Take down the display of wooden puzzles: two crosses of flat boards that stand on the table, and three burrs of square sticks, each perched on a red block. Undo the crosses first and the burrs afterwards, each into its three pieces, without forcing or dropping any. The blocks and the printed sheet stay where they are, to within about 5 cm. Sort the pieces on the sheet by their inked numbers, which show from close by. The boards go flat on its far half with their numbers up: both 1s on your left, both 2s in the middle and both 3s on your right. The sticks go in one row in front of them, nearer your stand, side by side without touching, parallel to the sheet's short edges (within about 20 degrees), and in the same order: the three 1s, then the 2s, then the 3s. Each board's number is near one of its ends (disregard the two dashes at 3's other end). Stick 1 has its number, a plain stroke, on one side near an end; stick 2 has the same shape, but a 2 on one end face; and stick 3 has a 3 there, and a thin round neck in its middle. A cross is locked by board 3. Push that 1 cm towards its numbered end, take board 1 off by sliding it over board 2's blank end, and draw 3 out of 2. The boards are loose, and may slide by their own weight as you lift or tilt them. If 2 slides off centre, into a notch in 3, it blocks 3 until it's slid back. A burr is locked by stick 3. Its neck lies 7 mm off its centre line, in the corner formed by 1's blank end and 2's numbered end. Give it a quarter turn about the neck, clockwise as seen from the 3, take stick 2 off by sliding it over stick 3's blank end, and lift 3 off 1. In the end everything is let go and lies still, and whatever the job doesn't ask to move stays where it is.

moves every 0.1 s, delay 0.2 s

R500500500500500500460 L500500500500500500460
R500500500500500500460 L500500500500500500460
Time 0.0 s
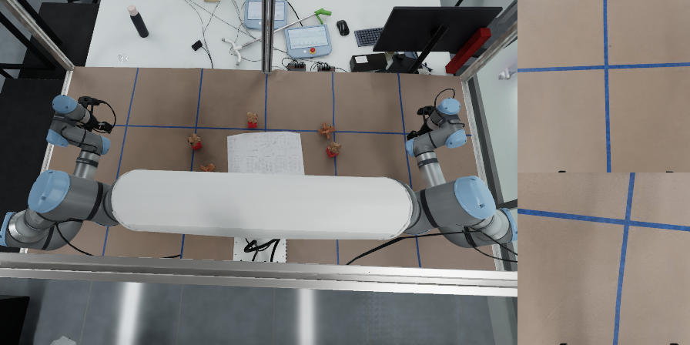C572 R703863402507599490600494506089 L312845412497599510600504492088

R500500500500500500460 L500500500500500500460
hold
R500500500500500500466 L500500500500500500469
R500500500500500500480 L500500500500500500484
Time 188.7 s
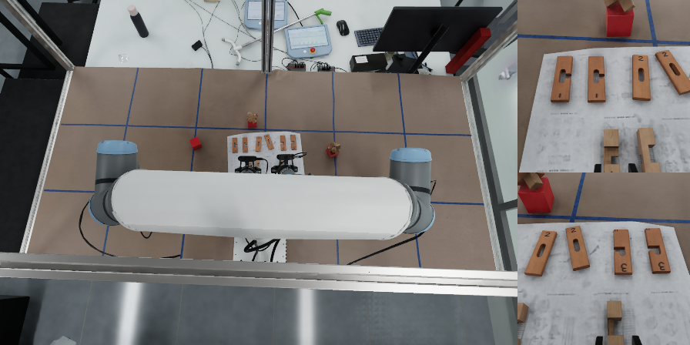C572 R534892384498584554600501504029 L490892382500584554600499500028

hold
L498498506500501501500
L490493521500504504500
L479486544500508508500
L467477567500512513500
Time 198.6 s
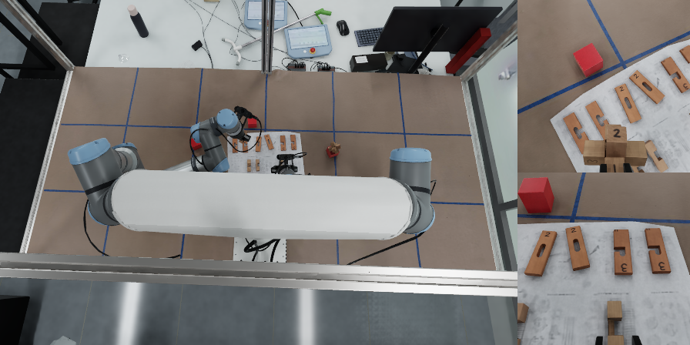C572 R534892384497584554600501504029 L480850404513598516588496453018

L485453437483490489490
L490468458488494493490
L494481475493497496490
L497491487496498498490
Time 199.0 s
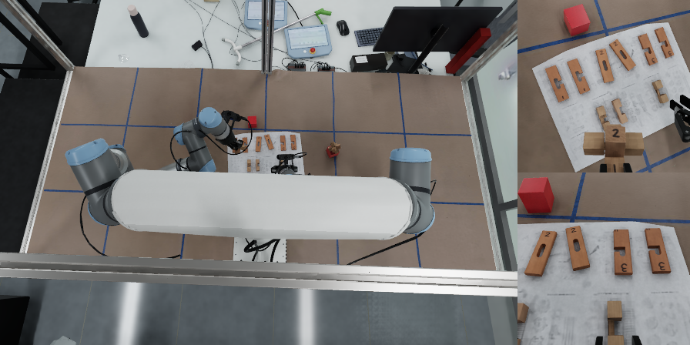C572 R534892384497584554600501504029 L475836386524597500591477466018

L498496494
L499498497
hold
hold
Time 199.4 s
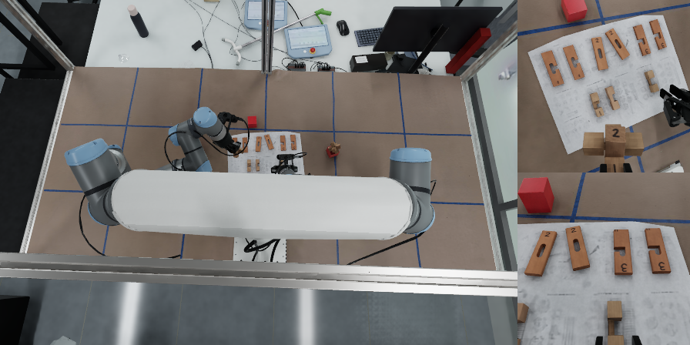C572 R534892384497584554600501504029 L474832381526596496591474469018

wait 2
R498499499500500501500
R491497499499499504500
R481494498499497508500
R468489496499495513500
R456483495499492518500
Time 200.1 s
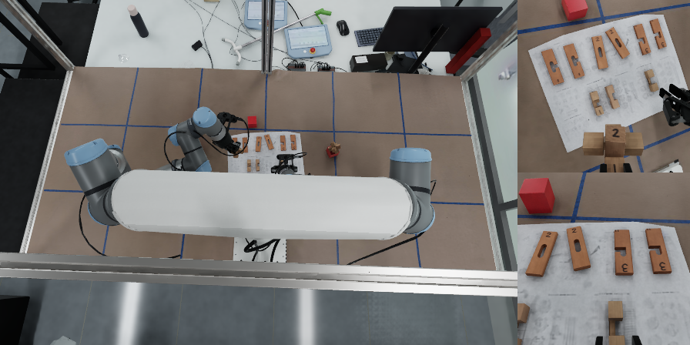C572 R533891384496584554600502504029 L474832381526596495591473469018

R446475494500490523500
R437466492500488527500
R433456490501486531500
R431447488502485534500
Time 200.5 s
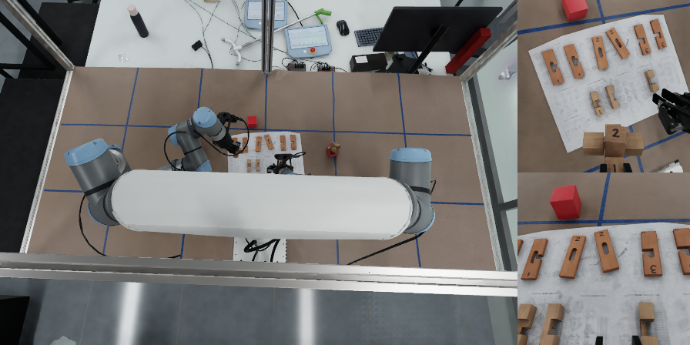C572 R526889383485583554599513508029 L474832381526596495591473469018

R433437486503484536500
R437430484504483537500
R444424482506483537500
R453420481507483536500
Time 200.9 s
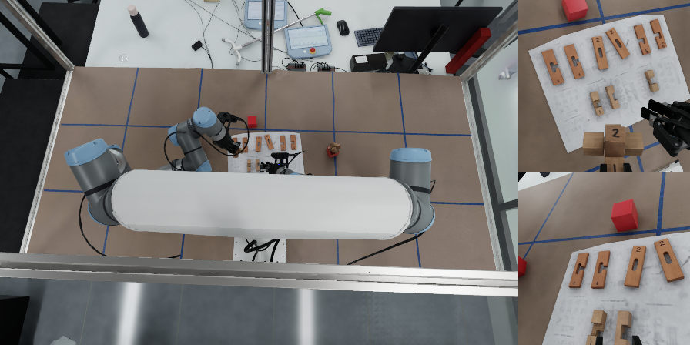C572 R507876380454573551589541522029 L474832381526596495591473469018

R462420481508484535500
R472422481508485533500
R480427482508487530500
R488436484508489526500
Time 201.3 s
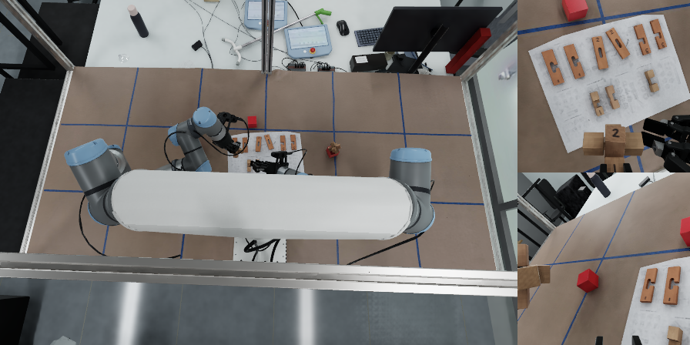C572 R495858376428552547569563536029 L474832381526596495591473469018

R493447487507491521500
R497461490505494516500
R498475494503496510500
R499486497502498506500
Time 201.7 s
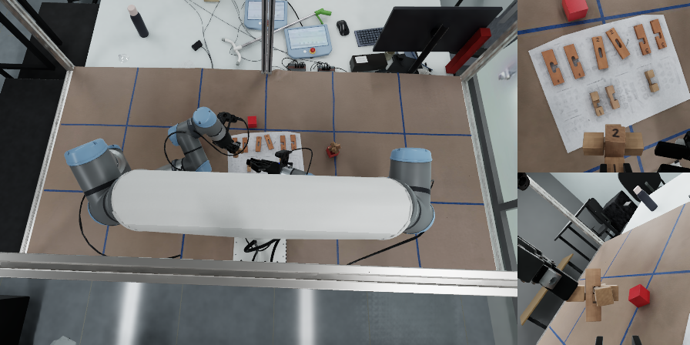C572 R491842373415531542549573547029 L474832381526596495591473469018

R500493499501499503500
R500496500
hold
hold
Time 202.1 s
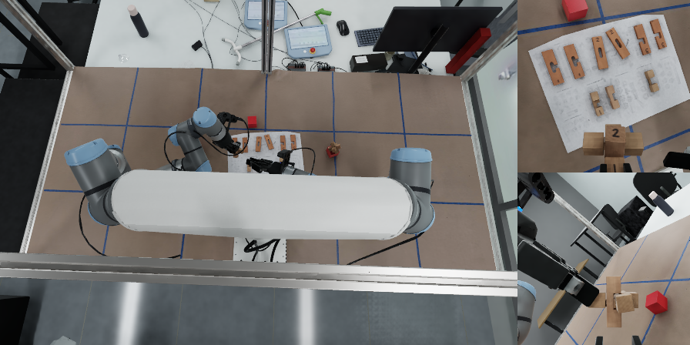C572 R490838371412524541543575550029 L474832381526596495591473469018

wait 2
R494501502
R489503504499499500500
R484505505498499500500
R481506506497499501500
R481506507497499501500
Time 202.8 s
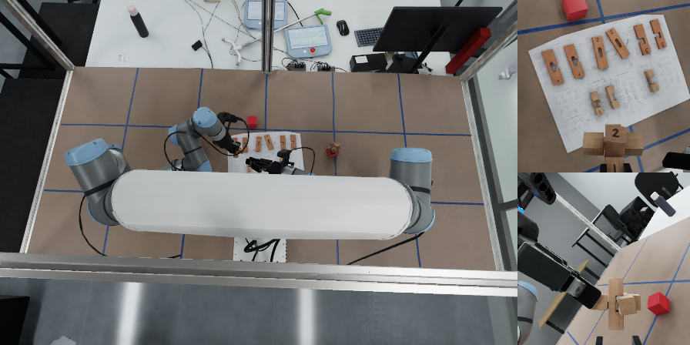C572 R489837372412523540543575550029 L474832381526596495591473469018

R481506506497499501500
R483505506
R484505505498499500500
R486505505
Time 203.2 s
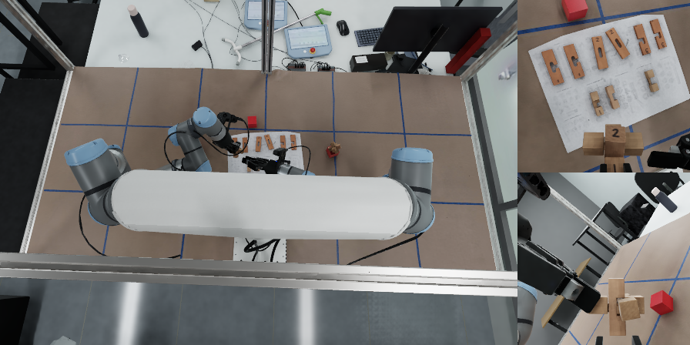C572 R485839374411524539542577549029 L474832381526596495591473469018

R489504504
R490504504
R491504503
R491503503
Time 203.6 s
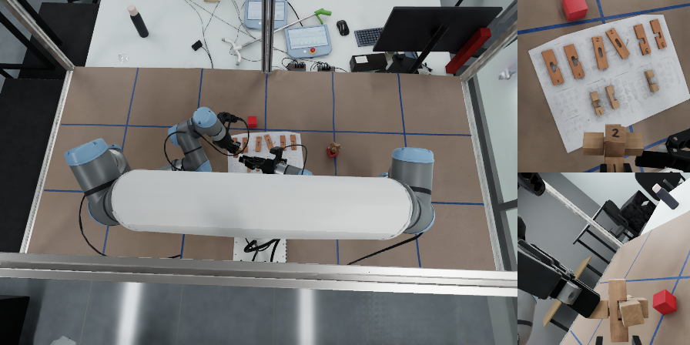C572 R481839375411524538541577548029 L474832381526596495591473469018

R492503503
R492503503
R493503503
R493503503
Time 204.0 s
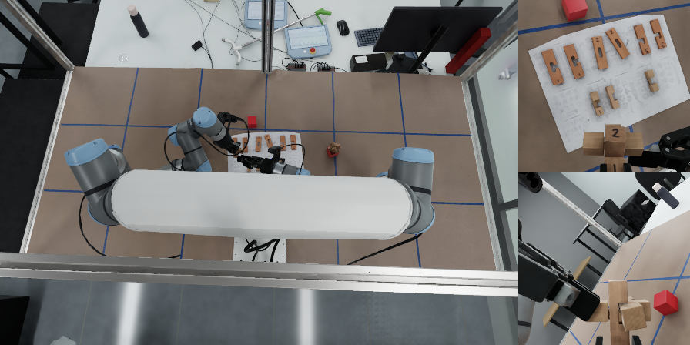C572 R479840376411524538541577548029 L474832381526596495591473469018

R494503502
R495503502
R495502502
R496502501
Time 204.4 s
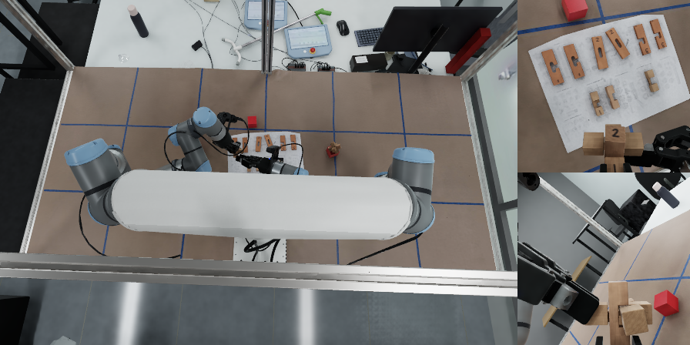C572 R478840376411524538541577548029 L474832381526596495591473469018

R496502501
R496502501
R496502501
R496502501
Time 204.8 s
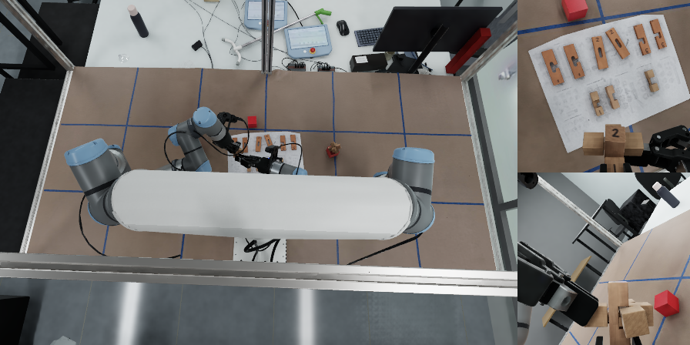C572 R477841377411524538541577548029 L474832381526596495591473469018

R496501501
R497501501
R497501501
R498501501
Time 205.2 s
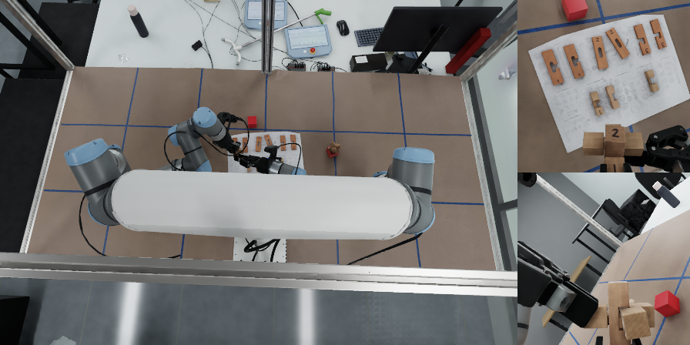C572 R476841377411524538541577548029 L474832381526596495591473469018

hold
R500501500499500500471
R500501500499500501471
R501501500499500500471
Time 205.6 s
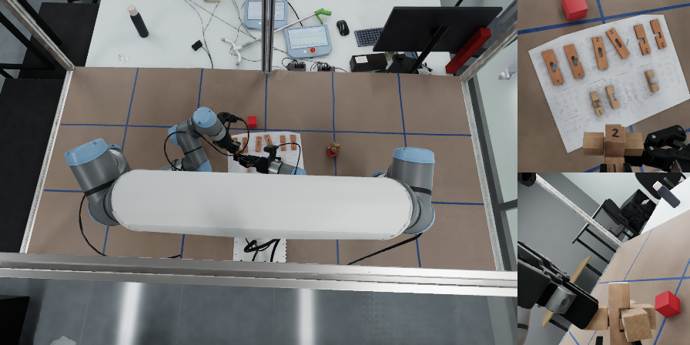C572 R475841377411524538541577548029 L474832381526596495591473469018

hold
R502500499500500500483
R502500499500500500483
R502500499500500500483
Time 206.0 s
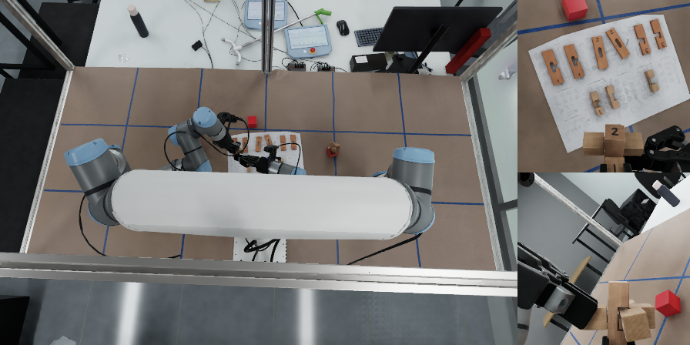C572 R475841377411524538541578547018 L474832381526596495591473469018

R502500499
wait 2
R501500499501501501490
R500499499501502501490
R500499498
R501500499
R502500499
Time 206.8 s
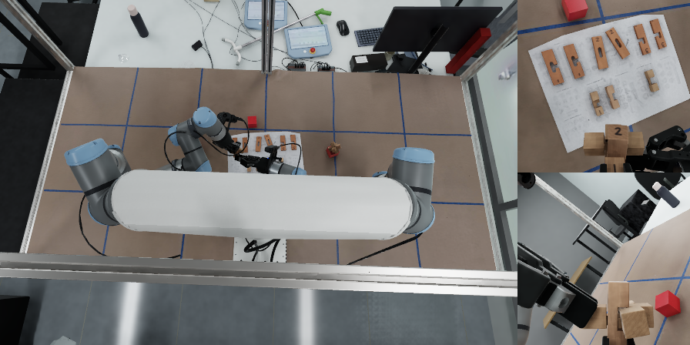C572 R476841377411523538541578547018 L474832381526596495591473469018

R503499499
R503499499
R504499499
R503499499
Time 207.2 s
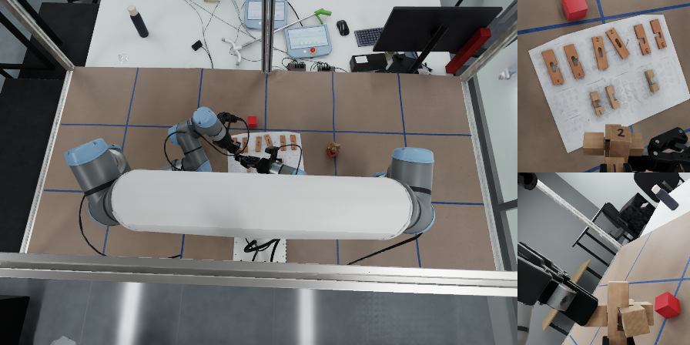C572 R476841377411523540541578547018 L474832381526596495591473469018

R503499499
R503499499
R503499499
R504499499
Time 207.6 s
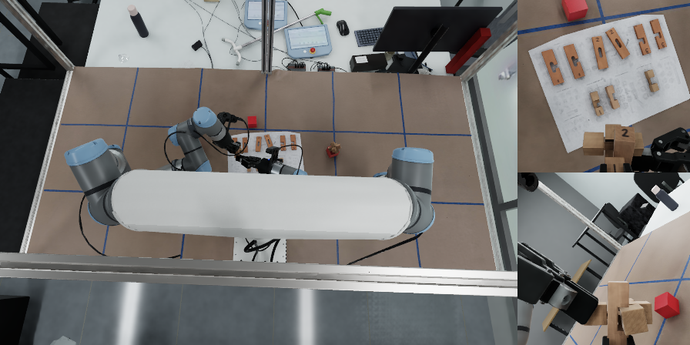C572 R477841376411523540541578547018 L474832381526596495591473469018

R503499499
R502499500
hold
hold
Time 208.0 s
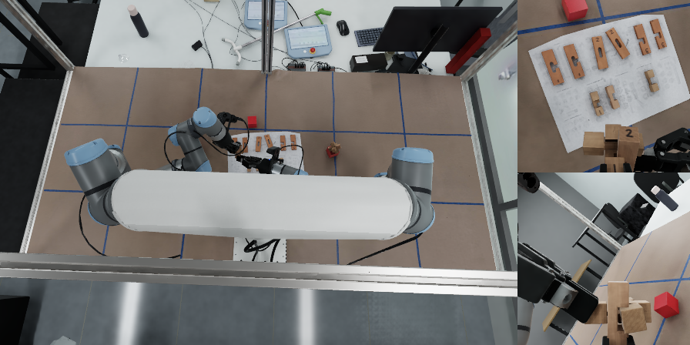C572 R478841376411523540541578547018 L474832381526596495591473469018

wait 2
R503499499
R507497499
R511496498
R513495498
R514495497
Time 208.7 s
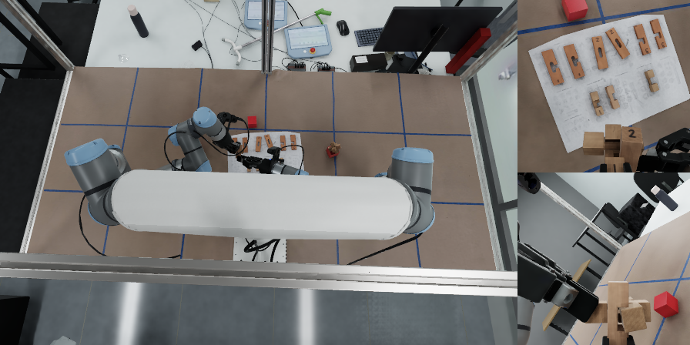C572 R479840376411523540541578547018 L474832381526596495591473469018

R513495498
R512495497
R512495496
R511495495
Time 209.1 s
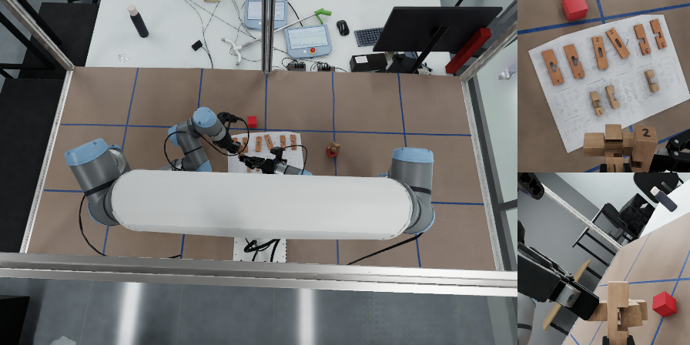C572 R482839375411523540541578547018 L474832381526596495591473469018

R511495495
R510495495
R509495496
R508495496
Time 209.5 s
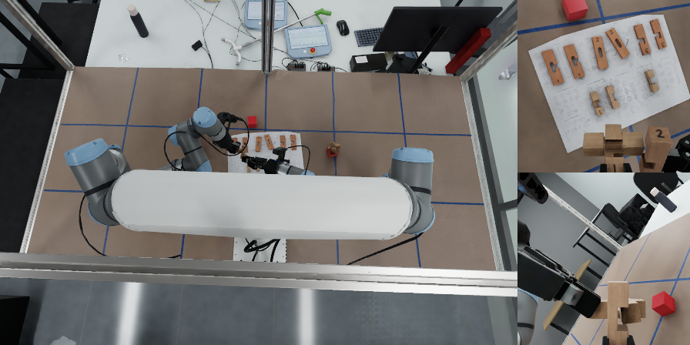C572 R485838374411523540541578547018 L474832381526596495591473469018

R507496496
R507496497
R506497497
R506497497
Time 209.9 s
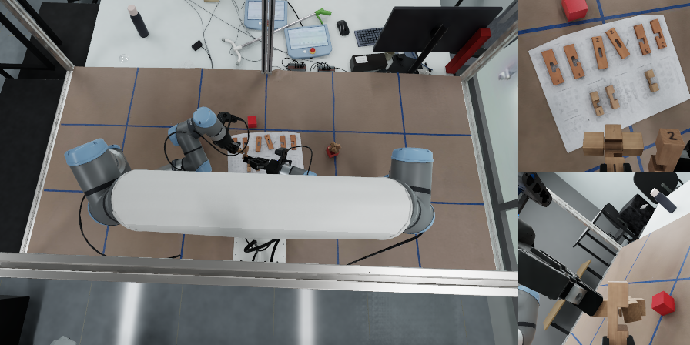C572 R487837373411523540541578547018 L474832381526596495591473469018

R505497497
R504498498
R504498498
R504498498
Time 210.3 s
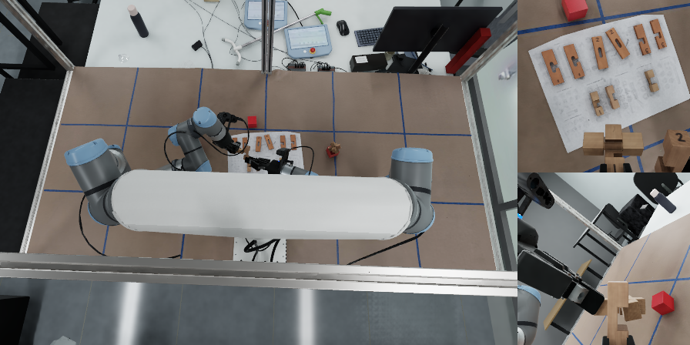C572 R488836372411523540541578547018 L474832381526596495591473469018

R503498498
R503498498
R503498498
R503498498
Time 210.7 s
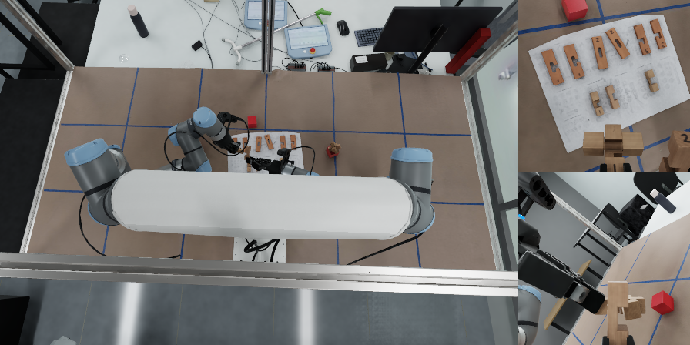C572 R489835372411523540541578547018 L474832381526596495591473469018

R503498498
R503499498
R503499498
R503499498
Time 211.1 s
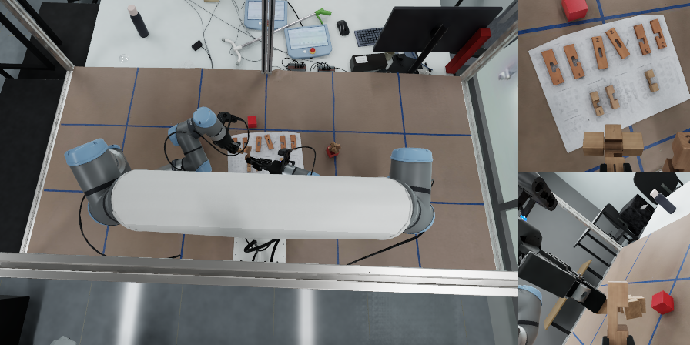C572 R490835372411523540541578547018 L474832381526596495591473469018

R502499499
R502499499
hold
hold
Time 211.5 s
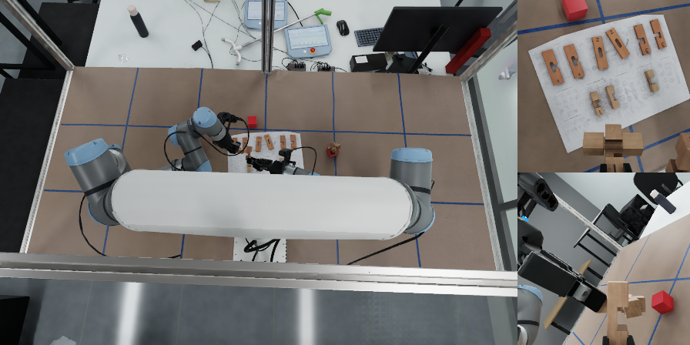C572 R491835371411523540541578547018 L474832381526596495591473469018

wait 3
L498500500501501499490
L494498498501502496490
L488494495501503492490
L480489491501505488490
L472482486502508484490
L464475479502510481490
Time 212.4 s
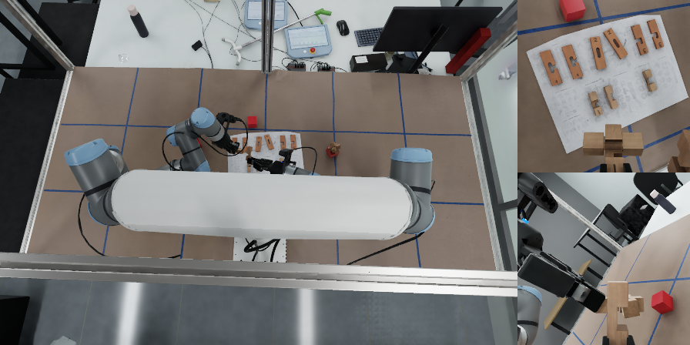C572 R491834371411523540541578547018 L473832381529596495590471468018

L458469472503512479490
L455463465503513478490
L454460461504514479490
L456460459504513481490
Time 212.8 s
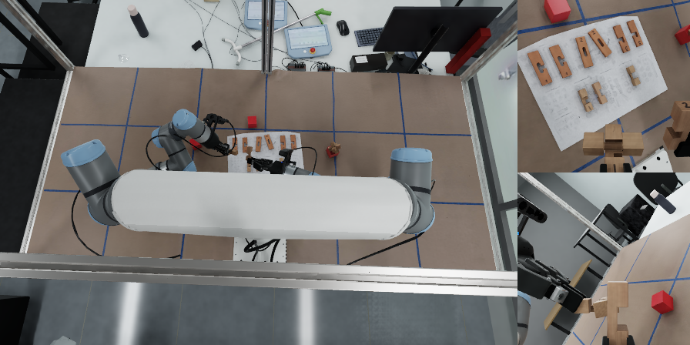C572 R491834371411523540541578547018 L465827377543590493582458461018

L461464462504512485490
L470471469503509489490
L480480479502506493490
L488488487501504496490
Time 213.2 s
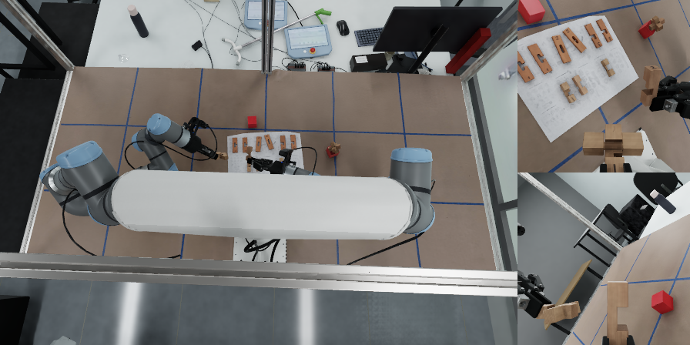C572 R491834371411523540541578547018 L456819369555583491571448453018

L494494493501502498490
L497497497
L499498498
L499499499
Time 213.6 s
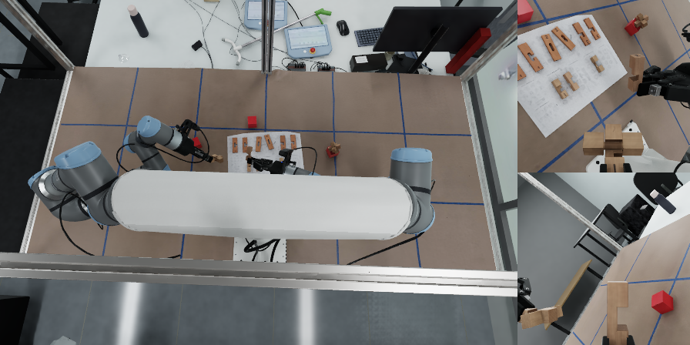C572 R491834371411523540541578547018 L451814364559580489565444448018

hold
R499502501
R496508502500500497490
R493518503499500493490
R489529506497500488490
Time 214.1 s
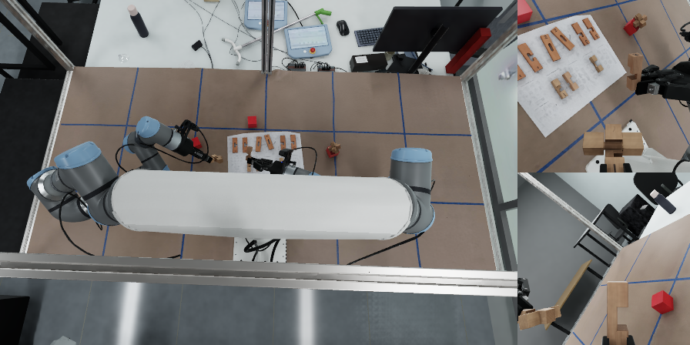C572 R491834371411523540541578547018 L450814364559580489565444448018

R486542508496500483490
R485553511494500478490
R486563513493500474490
R490572515491501470490
